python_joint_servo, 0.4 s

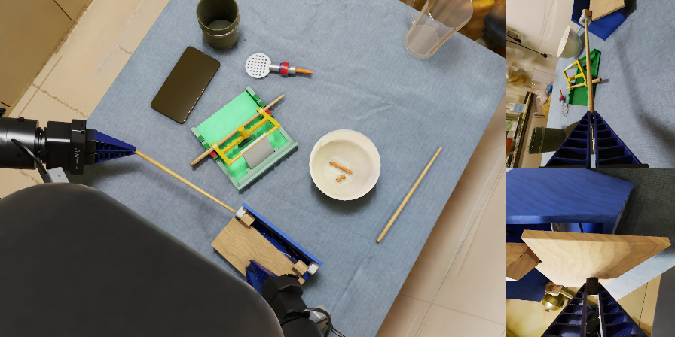R joints 41 -22 15 -125 -60 47 -25, 131 -76 60, 38 60 -71, -89 3 -46, 16. L joints 0 73 -65 -86 -158 51 -36, 196 231 80, 46 -82 -35, -58 2 -82, 7. Camera 167 -56 904, 14 9 -99, 52 -85 0
right.servo_j([0.714, -0.391, 0.262, -2.189, -1.045, 0.828, -0.441])
right.gripper.move(0.016)
left.servo_j([0.007, 1.269, -1.132, -1.507, -2.754, 0.893, -0.636])
left.gripper.move(0.007)

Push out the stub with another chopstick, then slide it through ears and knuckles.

right.servo_j([0.712, -0.391, 0.268, -2.187, -1.054, 0.828, -0.444])
right.gripper.move(0.000)
left.servo_j([-0.023, 1.269, -1.177, -1.513, -2.727, 0.907, -0.614])
left.gripper.move(0.000)
